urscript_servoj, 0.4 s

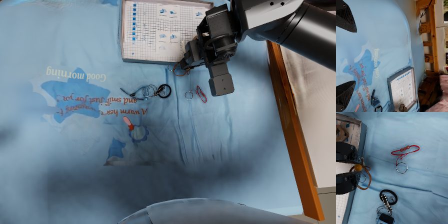R joints -59 -33 74 -87 55 -46 66, 452 -94 118, 21 7 -98, -21 98 3, 14. L joints 32 7 60 -140 2 45 -78, 268 431 280, 75 -35 -57, -40 -92 4, 92. Camera 157 41 680, 24 -9 -97, -7 -99 8
servoj([-1.0330, -0.5824, 1.2954, -1.5197, 0.9552, -0.8098, 1.1451]) # right
rq_move(217) # right
servoj([0.5659, 0.1228, 1.0388, -2.4367, 0.0270, 0.7817, -1.3596]) # left
rq_move(0) # left

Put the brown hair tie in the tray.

servoj([-1.0831, -0.4597, 1.2916, -1.3083, 1.0081, -0.7928, 1.0650]) # right
rq_move(255) # right
